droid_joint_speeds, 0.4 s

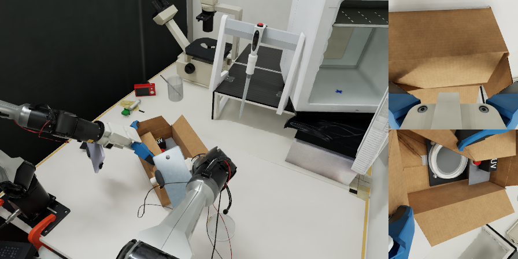R joints 3 59 -38 36 49 -21, 260 -157 131, 38 42 -82, 44 70 56, 2. L joints -55 76 -40 42 28 -93, 298 35 123, 60 -34 -73, 56 82 8, 0. Camera -208 -416 820, 63 35 -69, 48 -88 -1

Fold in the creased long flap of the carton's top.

[0.00, 0.00, 0.00, 0.00, 0.00, 0.00, 1.00, 0.03, 0.09, 0.03, 0.16, -0.10, -0.16, 1.00]
